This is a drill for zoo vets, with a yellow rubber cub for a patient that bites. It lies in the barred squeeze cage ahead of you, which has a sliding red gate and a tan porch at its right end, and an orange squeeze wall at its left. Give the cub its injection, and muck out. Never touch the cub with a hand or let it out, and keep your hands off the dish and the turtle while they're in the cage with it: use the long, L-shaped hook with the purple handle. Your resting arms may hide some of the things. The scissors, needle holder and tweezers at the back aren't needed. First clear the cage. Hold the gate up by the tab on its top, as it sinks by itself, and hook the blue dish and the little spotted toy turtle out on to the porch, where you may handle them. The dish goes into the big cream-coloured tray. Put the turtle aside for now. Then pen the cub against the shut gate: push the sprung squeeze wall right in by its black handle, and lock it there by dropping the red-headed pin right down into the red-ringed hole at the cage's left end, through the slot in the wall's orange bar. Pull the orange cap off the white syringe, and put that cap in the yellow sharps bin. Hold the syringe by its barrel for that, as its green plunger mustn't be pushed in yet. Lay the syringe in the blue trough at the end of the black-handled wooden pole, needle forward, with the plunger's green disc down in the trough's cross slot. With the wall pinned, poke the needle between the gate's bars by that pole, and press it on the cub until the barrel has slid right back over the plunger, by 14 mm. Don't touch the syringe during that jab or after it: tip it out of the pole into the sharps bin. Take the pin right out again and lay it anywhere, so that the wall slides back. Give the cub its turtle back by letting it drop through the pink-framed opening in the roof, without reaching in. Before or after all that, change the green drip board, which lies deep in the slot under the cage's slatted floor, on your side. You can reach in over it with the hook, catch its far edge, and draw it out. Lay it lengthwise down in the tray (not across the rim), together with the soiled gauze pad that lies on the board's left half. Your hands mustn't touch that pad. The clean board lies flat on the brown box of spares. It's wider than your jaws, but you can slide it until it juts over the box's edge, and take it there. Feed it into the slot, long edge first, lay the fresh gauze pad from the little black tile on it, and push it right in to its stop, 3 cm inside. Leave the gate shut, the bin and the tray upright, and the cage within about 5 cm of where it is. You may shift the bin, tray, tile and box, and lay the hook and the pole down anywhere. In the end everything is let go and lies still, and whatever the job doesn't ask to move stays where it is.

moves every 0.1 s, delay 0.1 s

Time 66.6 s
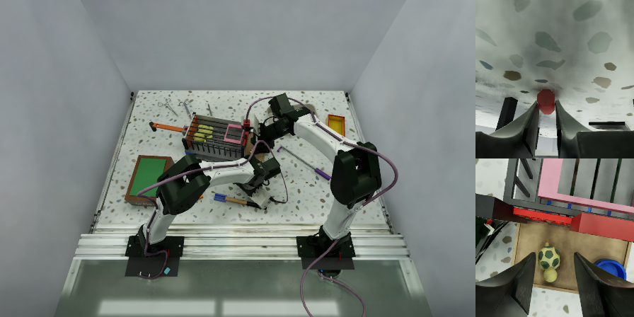C561 R515686366429571503503499600043 L501714346489596526433512426017

R500502498
R499499498
R499499498
R499499498
R499499498
R499499498
R500499499
hold
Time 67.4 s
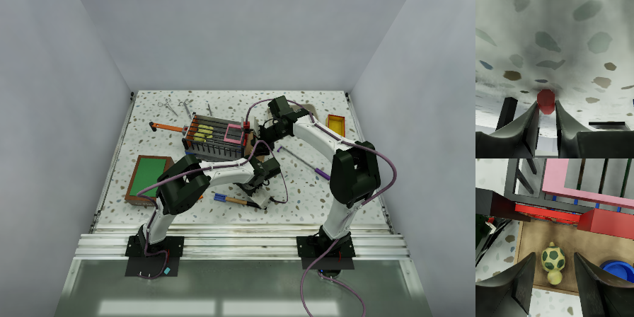C561 R515687366429571502503500600043 L501714346489596526433512426017

hold
hold
R501499500500500500460 L501485498
R501499500500500500460 L502470496
R501499500500500500468 L503469496
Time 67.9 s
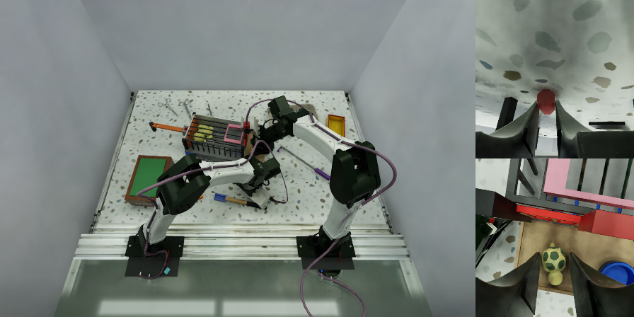C561 R515687366429570502503500600018 L500713346488596525433511426017

R501499500500500500483 L499460500501497492490
R501499500500500500483 L492458500500494487490
R501499500500500500483 L490466499500494488490
L482469499498491485490
L478476500497490482490
